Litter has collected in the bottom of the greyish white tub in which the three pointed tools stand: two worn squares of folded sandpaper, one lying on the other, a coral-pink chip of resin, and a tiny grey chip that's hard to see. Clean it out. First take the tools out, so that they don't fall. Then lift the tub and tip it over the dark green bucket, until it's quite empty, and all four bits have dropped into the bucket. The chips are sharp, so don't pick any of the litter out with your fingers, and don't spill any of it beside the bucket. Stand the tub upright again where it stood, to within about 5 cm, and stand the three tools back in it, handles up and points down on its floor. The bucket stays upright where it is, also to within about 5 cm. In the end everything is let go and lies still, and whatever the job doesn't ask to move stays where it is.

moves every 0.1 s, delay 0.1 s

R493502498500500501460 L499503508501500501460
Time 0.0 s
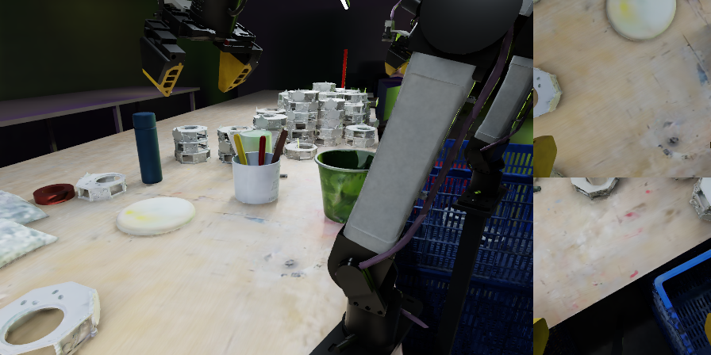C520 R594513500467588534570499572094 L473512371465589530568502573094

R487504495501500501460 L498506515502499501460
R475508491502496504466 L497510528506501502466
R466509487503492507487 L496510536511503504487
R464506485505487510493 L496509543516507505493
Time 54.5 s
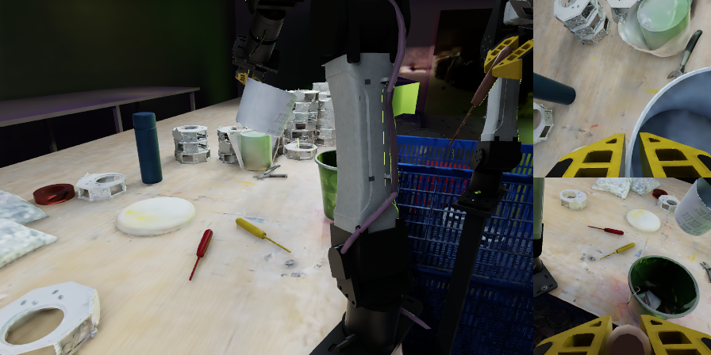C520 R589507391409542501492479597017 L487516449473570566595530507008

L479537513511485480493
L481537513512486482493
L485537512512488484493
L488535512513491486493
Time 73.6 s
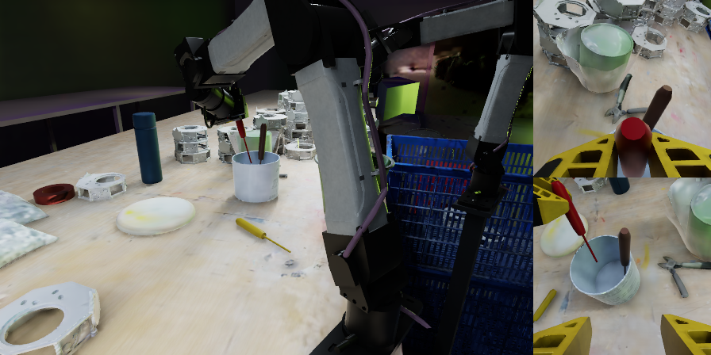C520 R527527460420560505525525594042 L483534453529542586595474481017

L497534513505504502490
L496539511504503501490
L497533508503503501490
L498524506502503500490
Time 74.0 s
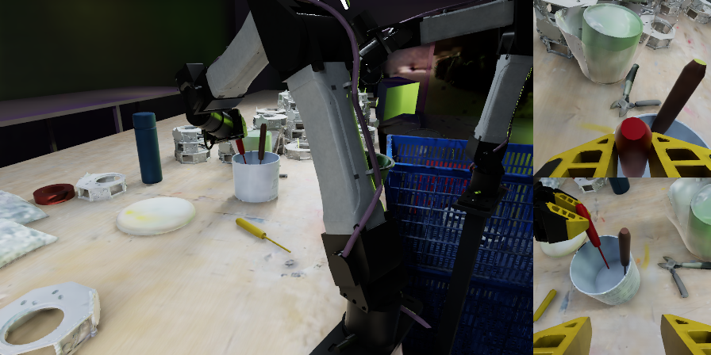C520 R527527460420560505525525594042 L482548455530543585594471481017

L499510506504503501490
L499503506505504502490
L499500506505504502490
L499501505505503502490
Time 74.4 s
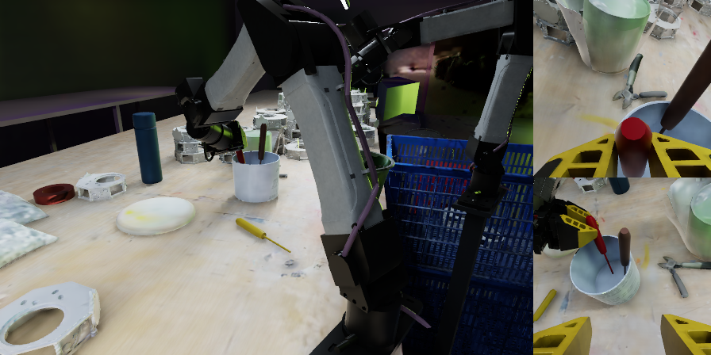C520 R527527460420560505525525594042 L482552455531544585594471481017

L498500505504503502490
L498498505505503502490
L499499504504503502490
L499498504504503502490
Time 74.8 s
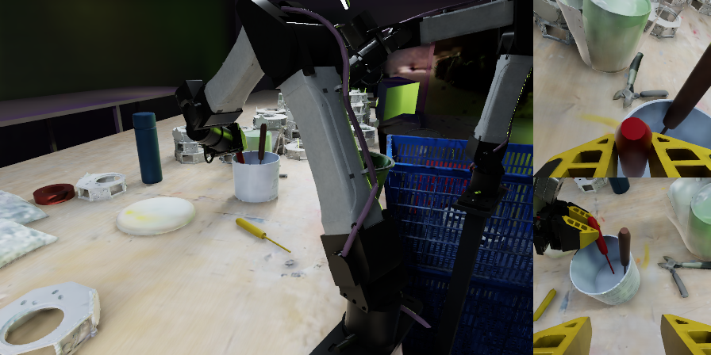C520 R526527460420560505525525594042 L482553456531544585594471481017

L499498504504503502490
L499497504504503502490
L498498504504503502490
L498497504504502501490
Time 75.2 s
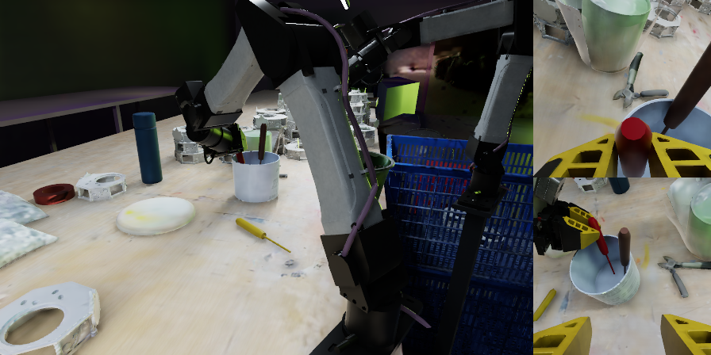C520 R526527460420560505525525594042 L482553456531543585594471480017

L498496503503501501514
L498493503503501501500
L499494502502500501496
L499496501501500501487
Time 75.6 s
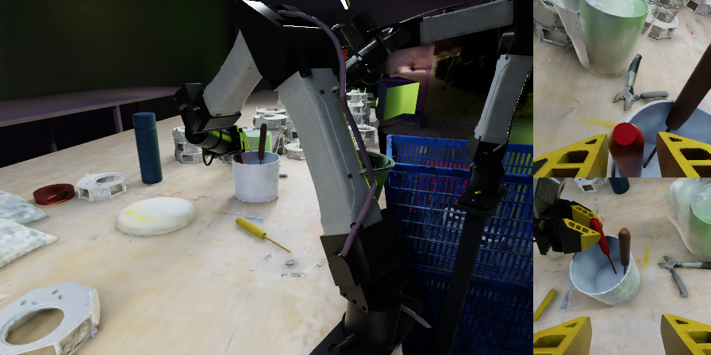C520 R526527460420560505525525594042 L482553457533541585594473477024

L499499500500499500493
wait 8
L500500500
hold
hold
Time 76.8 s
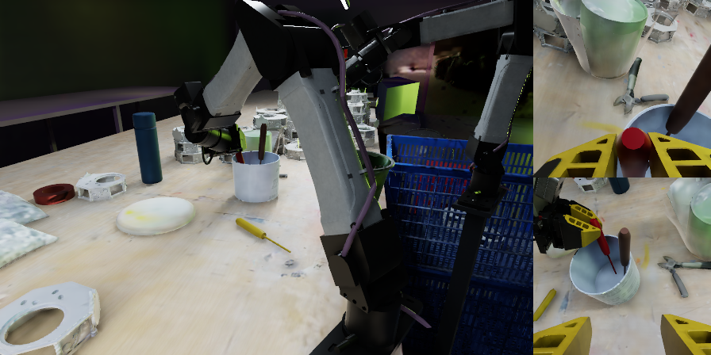C520 R526527461420560505525525594042 L482552457533540586594473477018

hold
hold
L500501499500500500505
L500501499500500500505
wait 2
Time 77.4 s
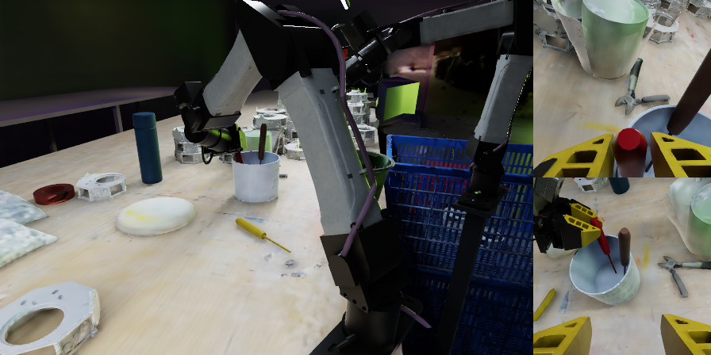C520 R526527461420560505525525594042 L482552457532540586594473477022

L501502499
L501502499
L501501499499500500520
L501501499499500500520
L500500499499500500511
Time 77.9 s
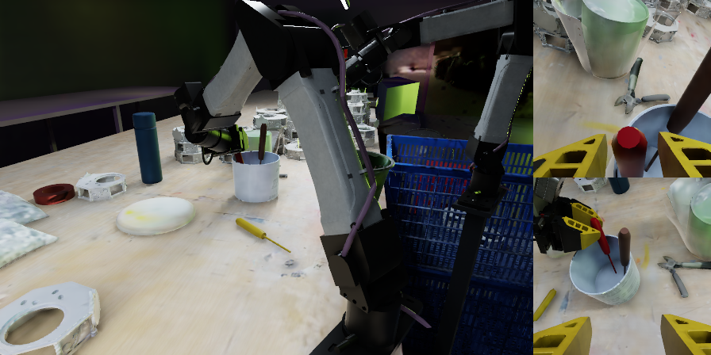C520 R526527461420560505525525594042 L482552457532540586594473478036

L501500499
L501500500
hold
L498497492
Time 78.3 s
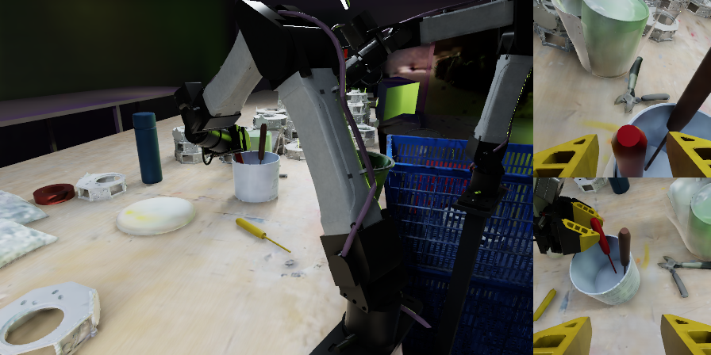C520 R526527461420560505525525594042 L482553457532541585594473478041

L496494485500501500500
L496494471496501500500
L497494462493500499500
L503498462487499498500
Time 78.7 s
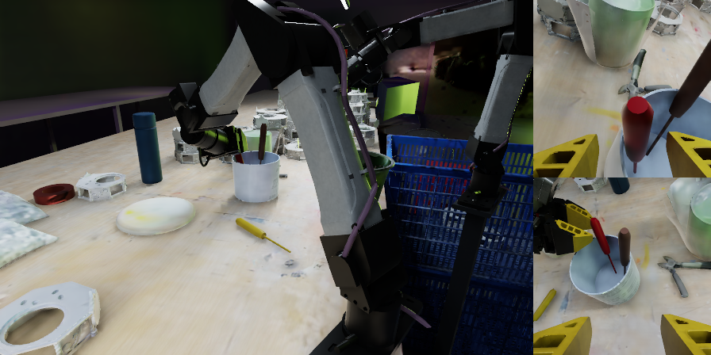C520 R526527461420560505525525594042 L479553452530544585594471481041

L508506466481497497500
L510514470476495496500
L508517472473492496500
L506513473473491498500
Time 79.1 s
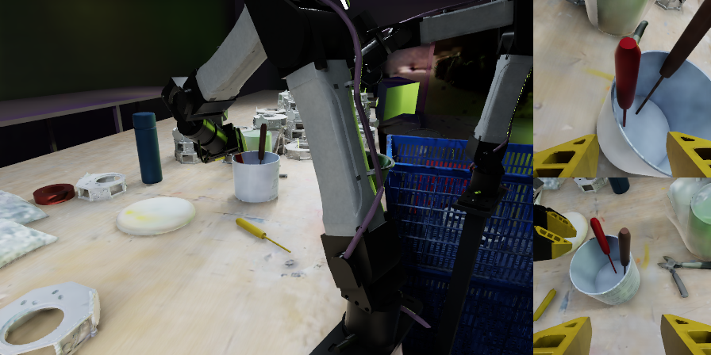C520 R526527461420560505525525594042 L480556440528560575593464494041

L505507474473491499500
L505503474473490499500
L507503475473490498500
L508505473472490497500
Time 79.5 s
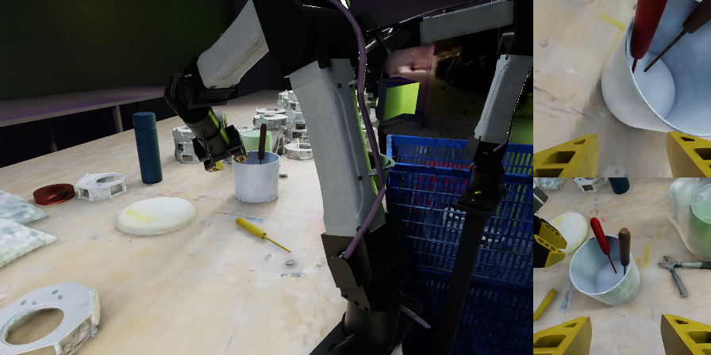C520 R526527461420560505525525594042 L480559434523575562593464509041

L508506472471489497500
L508507472471489497500
L509510472470489496500
L510514470469489495500
